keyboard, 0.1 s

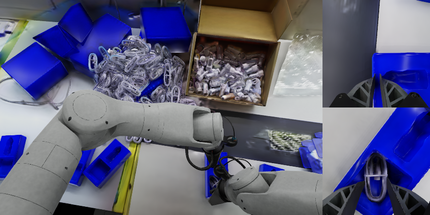R 201 817 90, -9 99 14, 84 0 55, 37. L 210 807 212, 35 94 -3, -7 -1 -100, 9. Camera 838, 0 90 45, 100 0 0

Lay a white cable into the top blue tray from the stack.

R> r3 w1 x1 L> z28
